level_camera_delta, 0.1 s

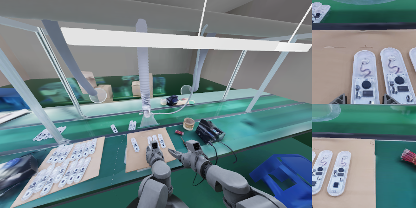R 151 534 360, -25 57 79, 95 0 30, 119. L -28 616 419, -18 58 79, 98 0 22, 40. Base. Camera 640, 1 49 87, 100 -1 0

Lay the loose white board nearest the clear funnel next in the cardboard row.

R500500500500500500501 L500498499499501500507 B500500500
